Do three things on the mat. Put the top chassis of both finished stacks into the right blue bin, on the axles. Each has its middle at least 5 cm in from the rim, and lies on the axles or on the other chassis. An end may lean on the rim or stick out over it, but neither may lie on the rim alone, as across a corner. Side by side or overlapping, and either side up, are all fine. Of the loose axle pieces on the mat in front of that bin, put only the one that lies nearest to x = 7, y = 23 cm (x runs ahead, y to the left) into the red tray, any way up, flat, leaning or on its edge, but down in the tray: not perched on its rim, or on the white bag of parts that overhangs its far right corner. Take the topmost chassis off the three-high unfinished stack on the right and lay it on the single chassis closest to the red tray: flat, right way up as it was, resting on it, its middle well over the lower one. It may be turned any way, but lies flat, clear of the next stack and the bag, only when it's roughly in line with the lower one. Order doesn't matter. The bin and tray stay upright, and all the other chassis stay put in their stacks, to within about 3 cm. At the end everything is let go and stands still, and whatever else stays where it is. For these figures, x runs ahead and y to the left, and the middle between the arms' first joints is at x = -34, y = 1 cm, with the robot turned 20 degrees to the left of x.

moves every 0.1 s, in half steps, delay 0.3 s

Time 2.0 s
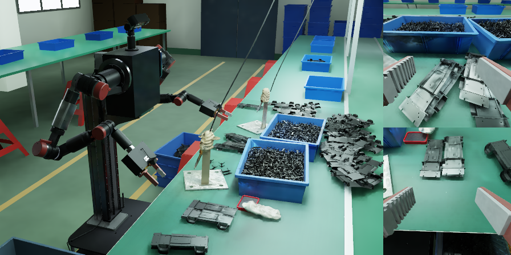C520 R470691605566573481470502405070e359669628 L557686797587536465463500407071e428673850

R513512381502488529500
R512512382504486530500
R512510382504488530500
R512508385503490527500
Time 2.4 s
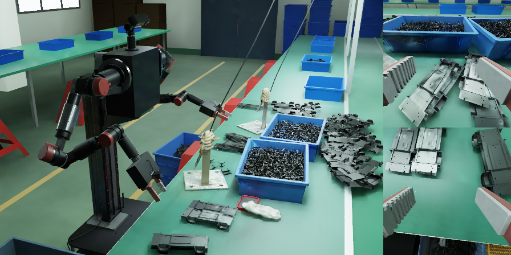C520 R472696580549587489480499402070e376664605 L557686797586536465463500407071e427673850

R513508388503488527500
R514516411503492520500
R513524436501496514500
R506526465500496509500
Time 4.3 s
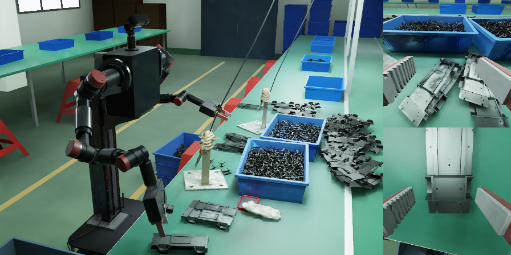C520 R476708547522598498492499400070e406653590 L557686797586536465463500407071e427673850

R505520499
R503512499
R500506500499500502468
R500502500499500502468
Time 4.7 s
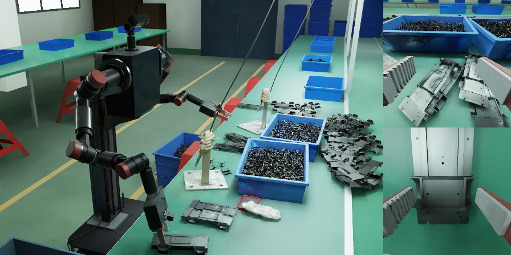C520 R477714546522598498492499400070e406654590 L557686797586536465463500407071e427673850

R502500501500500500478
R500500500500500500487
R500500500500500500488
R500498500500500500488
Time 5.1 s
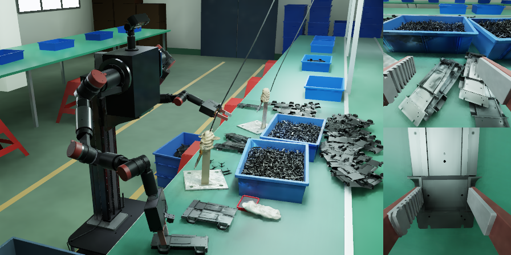C520 R477715546521598497493499400051e406654590 L557686797586536465463500407071e427673850

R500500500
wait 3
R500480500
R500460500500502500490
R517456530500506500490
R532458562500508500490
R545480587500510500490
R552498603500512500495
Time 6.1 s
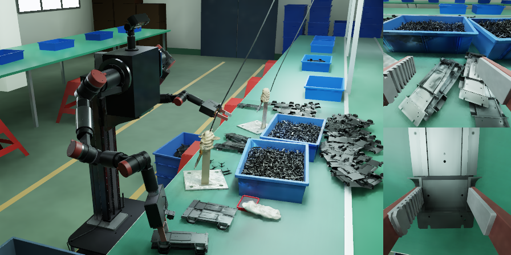C520 R479708550520598496489499401047e408655592 L557686797586536465463500407071e427673850

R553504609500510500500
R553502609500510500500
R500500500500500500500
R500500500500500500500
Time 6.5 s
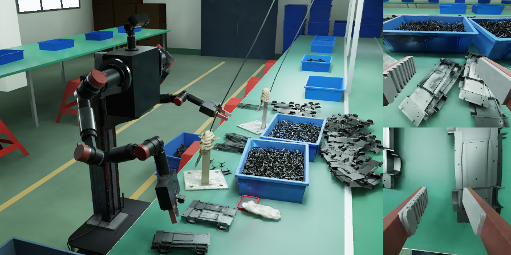C520 R489706569520598495481499402040e412658596 L557686797586536465463500407071e427673850

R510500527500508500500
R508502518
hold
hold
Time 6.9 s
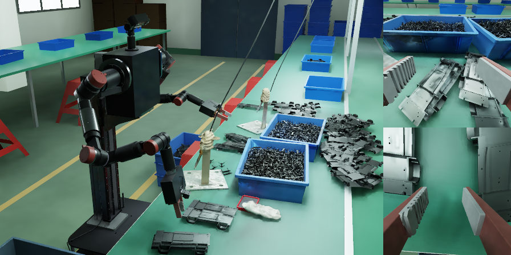C520 R492706576520598494479499402039e415661599 L557686797586536465463500407071e427673850

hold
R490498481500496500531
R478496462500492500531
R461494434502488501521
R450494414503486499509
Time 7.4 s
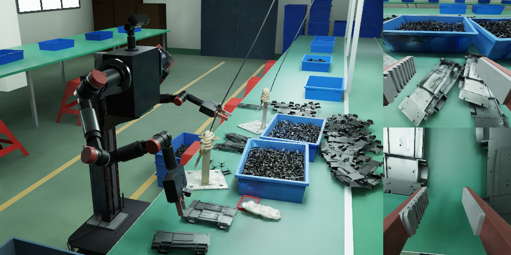C520 R491706575520598495480499402049e414660599 L557686797586536465463500407071e427673850

R452498418503490499500
R457502425500492500500
R471506449
R482508467
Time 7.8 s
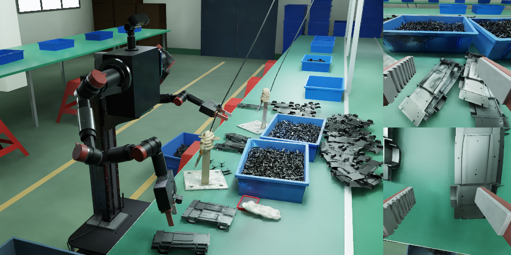C520 R481706558519598498489500401070e409657593 L557686797586536465463500407071e427673850

R493504484
R498502499
hold
hold
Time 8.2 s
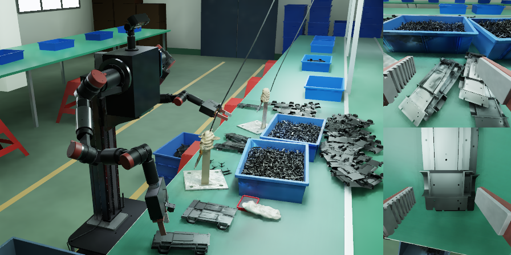C520 R477707551520598498491500400070e407654591 L557686797586536465463500407071e427673850

R505516499
R512534500497500498500
R512534500
R507532499
R504522500
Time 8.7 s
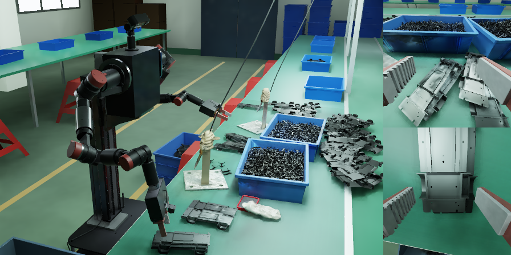C520 R478710550521598497491499400070e407655591 L557686797586536465463500407071e427673850

R502512501
R502504501500500500468
R500502500500500500469
R500500500500500500478
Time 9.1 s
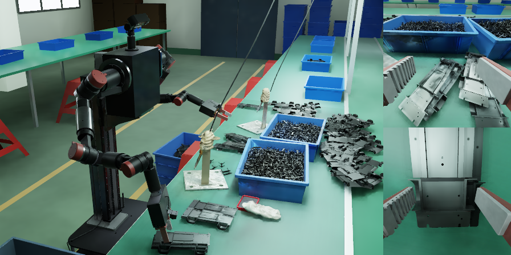C520 R479715550522598497491499400070e407656592 L557686797586536465463500407071e427673850

R500500500500500500488
R500500500500500500488
R500500500500500500488
hold
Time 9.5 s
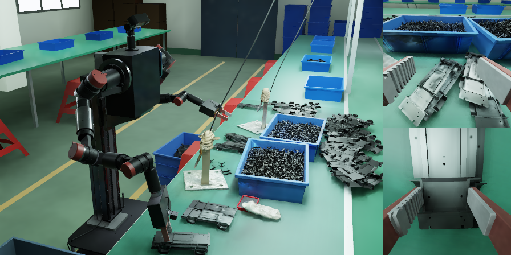C520 R479714550521598497491499400051e407656593 L557686797586536465463500407071e427673850

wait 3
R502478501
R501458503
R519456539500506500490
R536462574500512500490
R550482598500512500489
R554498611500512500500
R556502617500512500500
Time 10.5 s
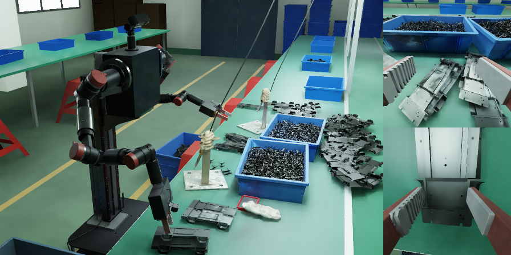C520 R485706561521598495484499401041e411658596 L557686797586536465463500407071e427673850

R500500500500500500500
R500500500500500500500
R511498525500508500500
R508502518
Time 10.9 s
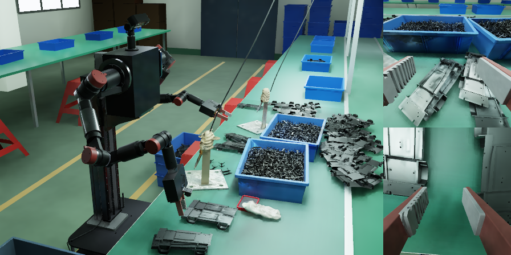C520 R491706574520598494479498402039e416662601 L557686797586536465463500407071e427673850

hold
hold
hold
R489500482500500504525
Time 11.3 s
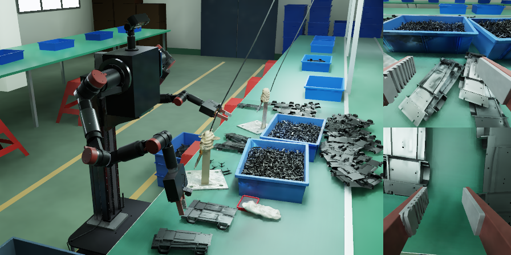C520 R493706577521598494478499402039e416662601 L557686797586536465463500407071e427673850

R481500464501498507525
R469500441503496511516
R457500422504496516500
R460502424504498514500
R466506435501498510500
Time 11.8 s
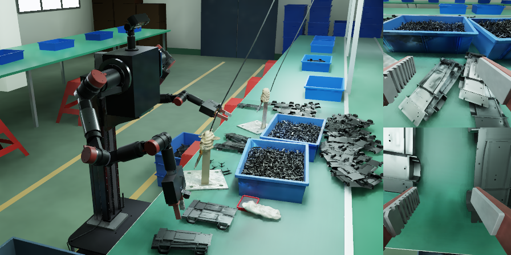C520 R488707569516599496480499402064e417659598 L557686797586536465463500407071e427673850

R474506453
R485504471
R492502486
hold
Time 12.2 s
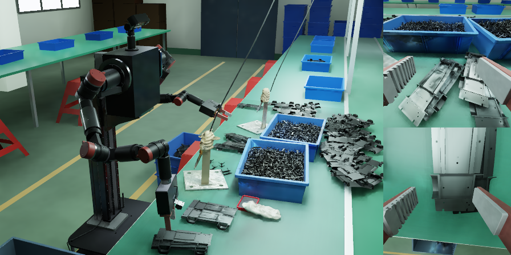C520 R480708555507600497482498402064e418653593 L557686797586536465463500407071e427673850

hold
hold
R505518499
R511536497
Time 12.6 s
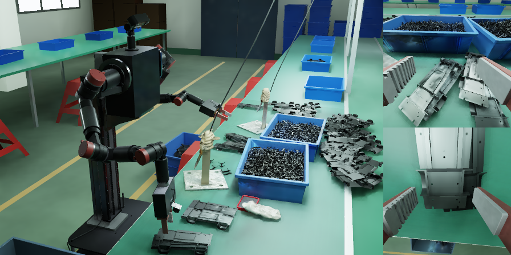C520 R479709553507600497482498402064e417653592 L557686797586536465463500407071e427673850

R510534499
R504530500
R502522501
R500512500
R500506500
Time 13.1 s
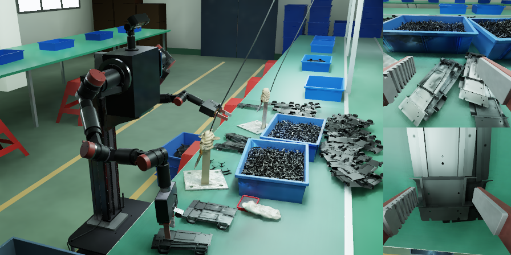C520 R481714553508600497482499402064e418653593 L557686797586536465463500407071e427673850

hold
hold
hold
R501498498500500500492
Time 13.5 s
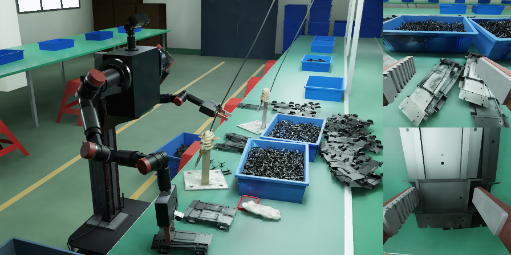C520 R481716553508600497482499402064e418654594 L557686797586536465463500407071e427673850

R500496500500500500492
R500498500500500500468
R500500500500500500471
R500500500500500500477
R500500500500500500477
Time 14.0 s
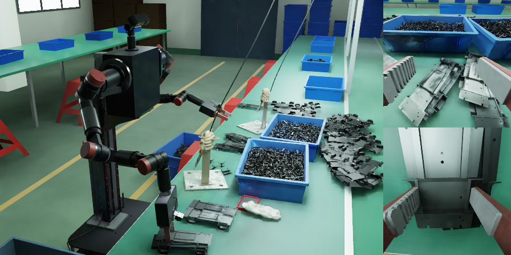C520 R481716553507600497482499402052e418654594 L557686797586536465463500407071e427673850

R500500500500500500477
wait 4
R500486500
R500474500
R501482498
R500496500
hold
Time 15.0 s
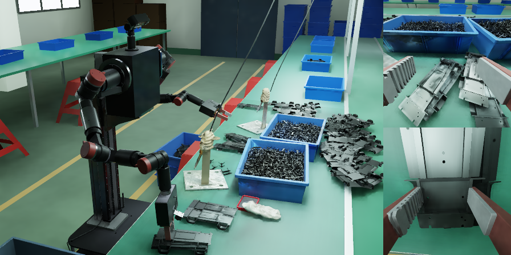C520 R481714553507600497482499402052e418654593 L557686797586536465463500407071e427673850

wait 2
R505482507
R507464516
R523472545500504500490
R536484571500508500490
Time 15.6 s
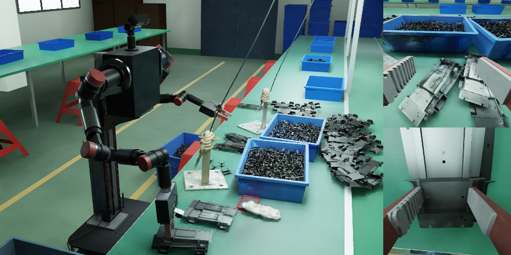C520 R482711555507600497482499402052e420654594 L557686797586536465463500407071e427673850

R540496583500508500490
R541502586500508500490
R541504586500508500490
R543504587500508500490
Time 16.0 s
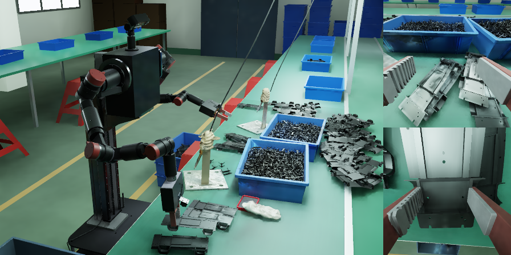C520 R489707569507600497475499403052e424656598 L557686797586536465463500407071e427673850

R542504588500508500490
R542504588500508500490
R543502587500508500490
R543502587500508500490
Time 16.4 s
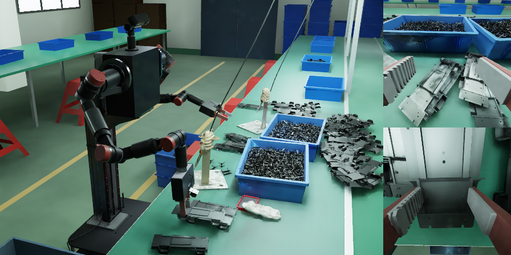C520 R498708588507600496468498405051e431660607 L557686797586536465463500407071e427673850

R541504586500508500490
R541506586500506500490
R531526563500504500490
R519546539500504500490
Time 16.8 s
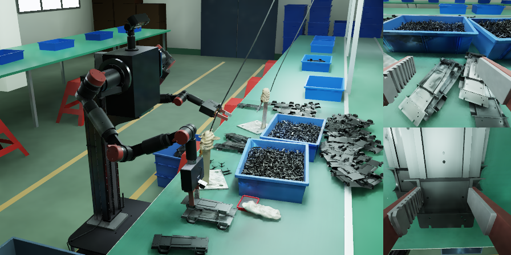C520 R506709604506600496463498407051e437662616 L557686797586536465463500407071e427673850

R508544518
R501534505
R500522500
R500512500
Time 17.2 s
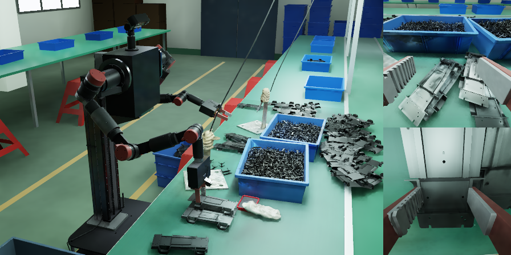C520 R511715614506600495460498408051e440664623 L557686797586536465463500407071e427673850

R500506500500500500514
R500502500500500500509
R500500500500500500505
hold
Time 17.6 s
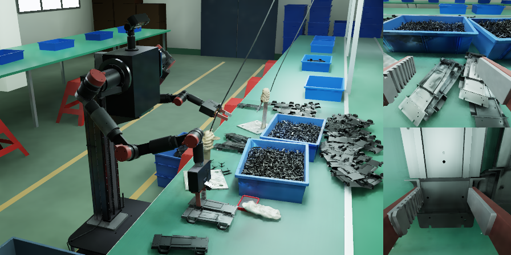C520 R511719614506600495460498408055e440664624 L557686797586536465463500407071e427673850

hold
hold
hold
hold
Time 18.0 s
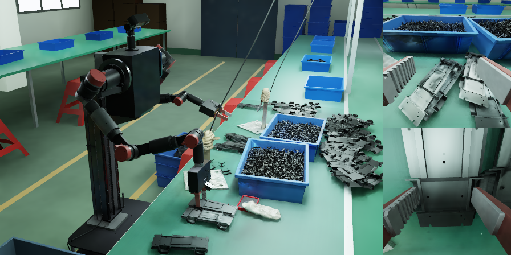C520 R510718614506600495460498408061e440664624 L557686797586536465463500407071e427673850

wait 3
R499478502
R496458502
R487438523499496495500
R477426544498490492500
R463454578499482486500
R449484607498474478500
R442496614497472480500
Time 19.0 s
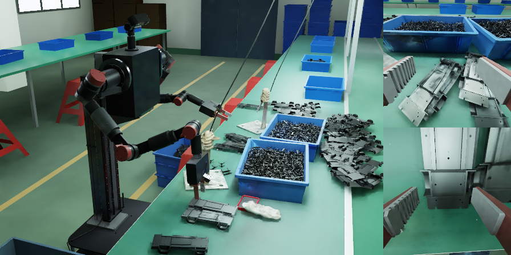C520 R507706621511599494465498406061e436668626 L557686797586536465463500407071e427673850

R442498614497472480500
R449496618498472478500
R455496619497474480500
R478498623498478483495
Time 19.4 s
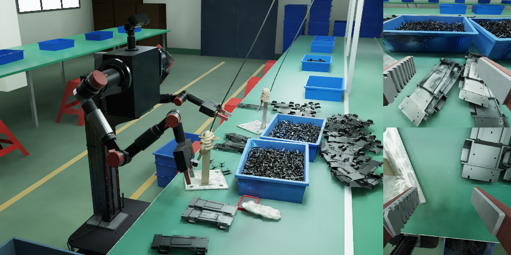C520 R495704645528596496485500401061e424676633 L557686797586536465463500407071e427673850

R499498626499480486495
R526500623500486491500
R548502617500492496500
R566502611500494496500
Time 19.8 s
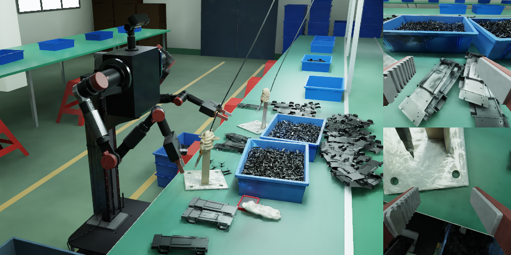C520 R492703669539592500500500400057e418680644 L557686797586536465463500407071e427673850

R573504606
R584510596
R592516589499500497500
R597522576499504497500
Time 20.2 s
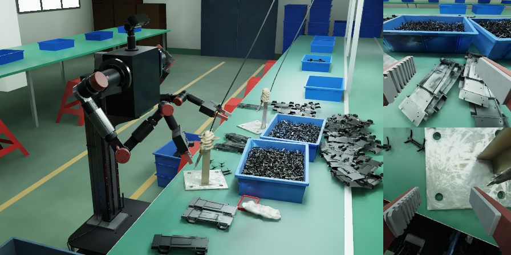C520 R507705695541591502505500400056e428676660 L557686797586536465463500407071e427673850

R601526565501506498500
R589524550501506498500
R573522542
R552514530500502500500
